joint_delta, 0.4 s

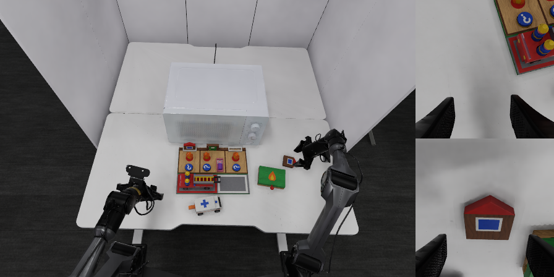R joints -21 128 -101 24 70 73, 442 -384 57, 9 37 -93, -97 23 0, 73. L joints -13 54 -35 0 45 2, 226 260 192, 52 -11 -85, -21 -98 -1, 50. Camera -93 47 1073, 52 -1 -85, 2 -100 2

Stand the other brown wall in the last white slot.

R503506522508472492501 L502500499497500503499
